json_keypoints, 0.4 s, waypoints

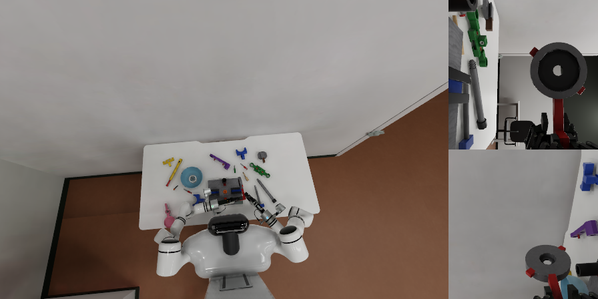R 237 -126 177, 79 61 0, 0 0 -100, 23. L 220 -87 179, 13 -99 -1, 1 -1 100, 12. Camera 74 11 1396, 36 -2 -93, -10 -100 -1
{"right": {"points": [141.9, -199.3, 177.0, 236.9, -126.1, 198.6, 236.8, -125.9, 155.4]}, "left": {"points": [204.0, 31.7, 180.8, 219.9, -87.4, 195.4, 219.6, -87.1, 163.5]}}

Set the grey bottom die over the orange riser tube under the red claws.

{"right": {"points": [122.2, -215.4, 177.0, 217.6, -142.6, 198.6, 217.4, -142.4, 155.4]}, "left": {"points": [204.2, 31.6, 180.7, 220.0, -87.4, 189.2, 219.8, -87.2, 169.2]}}
